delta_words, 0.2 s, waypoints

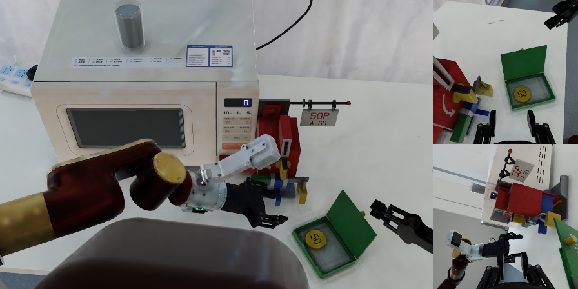R 283 757 469, -76 6 65, 24 95 20, 26. L 113 818 515, 78 59 21, 21 6 -98, 48. Camera 939, 0 78 63, 100 0 0

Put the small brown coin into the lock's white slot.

R left 7 down 6 near 32 tipaway 2 ccw 2 tipright 4 open 1 L right 39 down 33 near 3 tipnear 1 cw 4 tipleft 3 close 1
